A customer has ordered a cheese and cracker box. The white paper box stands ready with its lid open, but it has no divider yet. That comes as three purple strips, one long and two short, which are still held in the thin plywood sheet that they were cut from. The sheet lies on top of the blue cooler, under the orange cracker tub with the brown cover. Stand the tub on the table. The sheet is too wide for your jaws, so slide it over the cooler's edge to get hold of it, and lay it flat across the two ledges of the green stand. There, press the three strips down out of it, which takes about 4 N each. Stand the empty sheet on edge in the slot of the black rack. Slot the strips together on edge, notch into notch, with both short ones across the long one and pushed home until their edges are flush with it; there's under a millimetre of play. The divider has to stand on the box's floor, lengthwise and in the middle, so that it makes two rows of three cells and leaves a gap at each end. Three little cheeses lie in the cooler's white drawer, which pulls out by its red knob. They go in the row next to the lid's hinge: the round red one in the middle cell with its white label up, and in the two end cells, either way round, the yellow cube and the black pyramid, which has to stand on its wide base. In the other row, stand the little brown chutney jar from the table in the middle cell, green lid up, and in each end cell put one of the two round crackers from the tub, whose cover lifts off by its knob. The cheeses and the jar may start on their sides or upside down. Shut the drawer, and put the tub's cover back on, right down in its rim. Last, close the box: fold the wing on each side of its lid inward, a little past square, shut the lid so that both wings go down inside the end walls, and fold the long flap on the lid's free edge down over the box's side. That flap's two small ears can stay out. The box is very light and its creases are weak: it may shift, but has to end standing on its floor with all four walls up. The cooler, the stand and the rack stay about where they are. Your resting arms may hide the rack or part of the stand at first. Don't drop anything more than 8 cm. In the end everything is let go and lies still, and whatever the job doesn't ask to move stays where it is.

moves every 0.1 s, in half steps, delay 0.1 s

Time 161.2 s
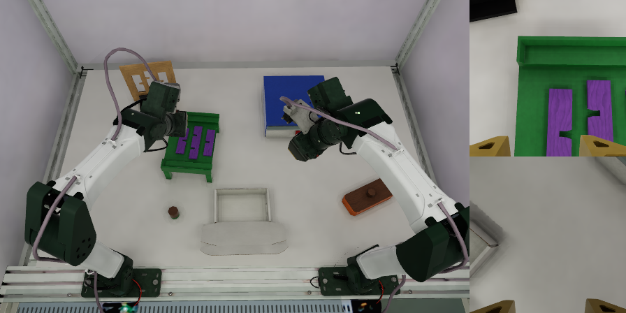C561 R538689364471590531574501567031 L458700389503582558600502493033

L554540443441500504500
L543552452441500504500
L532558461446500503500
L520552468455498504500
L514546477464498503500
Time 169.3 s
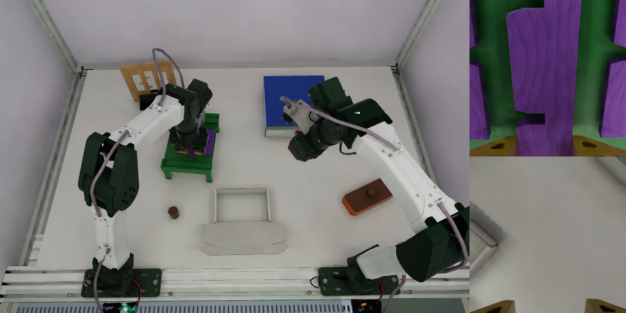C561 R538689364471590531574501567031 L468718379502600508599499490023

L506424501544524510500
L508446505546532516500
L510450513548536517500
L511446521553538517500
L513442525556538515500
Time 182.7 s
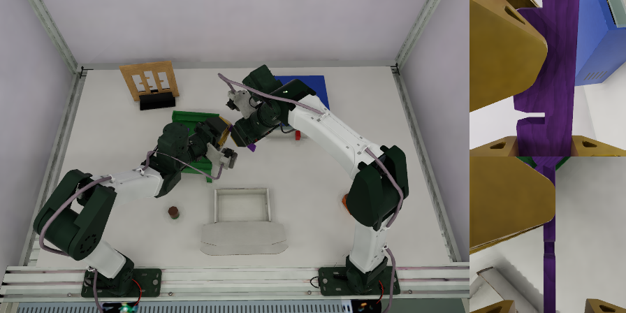C561 R503699377458589517572522566031 L495698386572521566484598486023

hold
hold
R500500500502500499494
R500500500502500499494
R500500500502500499488
R500500500502500499488
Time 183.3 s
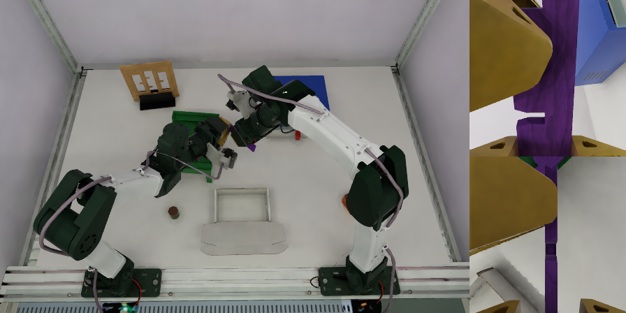C561 R502699377457589517572522566022 L495698386572521566484598486023

R503500501502500499488
R503500501500500500491
R503498501500500500493
R503498501502500499495
hold
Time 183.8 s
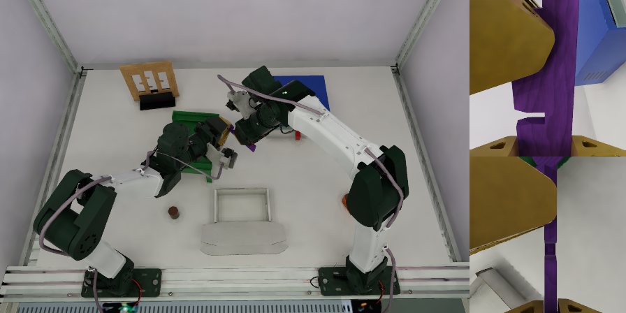C561 R502699377458589517572521566004 L495698386572521566484598486023

hold
hold
R500498500500500500504
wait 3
L500502500500500500515
L500502500500500500515
L500502500500500500510
hold
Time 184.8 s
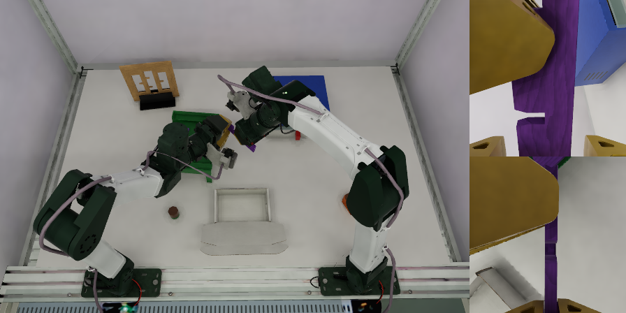C561 R502699377458589517572521567005 L495698386572521566484598486037

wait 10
R523500519500502500500 L476496484496496498495
R547500537 L453492466493492497495
R571512527502514496500 L449492468485482491500
R589524515502526492500 L456492482478476488500
R581530497504526491500 L466508502473474491500
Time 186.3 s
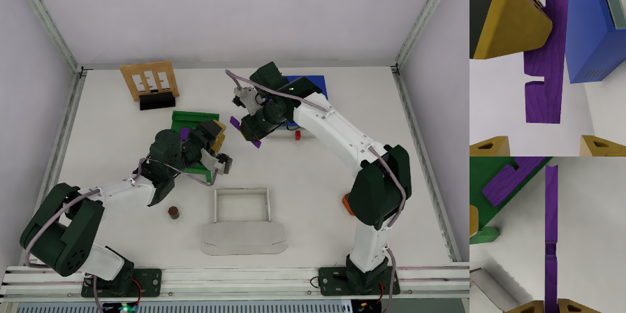C561 R510699379458589519575521563005 L490694380570518569491598484033

R579534491505532490500 L468530506466470491500
R582538496509540488500 L468534506461468491500
R577540502509540488500 L472528503467470492500
R582540503509544485500 L472524501468470489500
R586540506510546486500 L472520503467468488500
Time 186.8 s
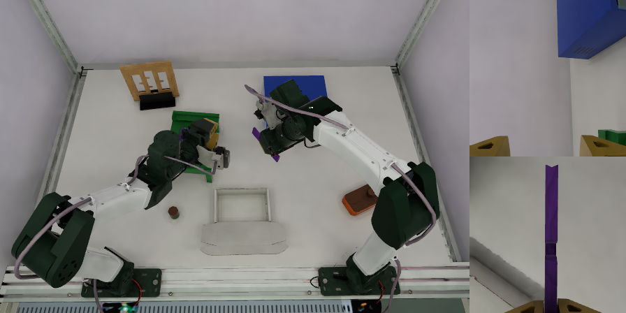C561 R521704372466591526584517551005 L486696381560525576502595468033

R582538503509544485500 L473516502470470490500
R588540502509546485500 L474512504469470488500
R590540501511548484500 L473506505471468487500
R584540499509544485500 L476500508474470488500
R586546498509544485500 L477494509475470487500
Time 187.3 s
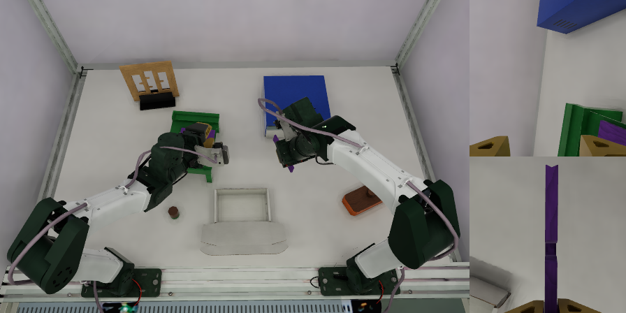C561 R534710367479592534594510532005 L482700381548535580515587453033

R584552499509544485500 L477492509473468486500
R582554499508542486500 L478492506475470487500
R568566503508536486500 L475494506473466486500
R556578510510530489500 L472496503469464484500
R543564513508522490500 L476496503475470490500
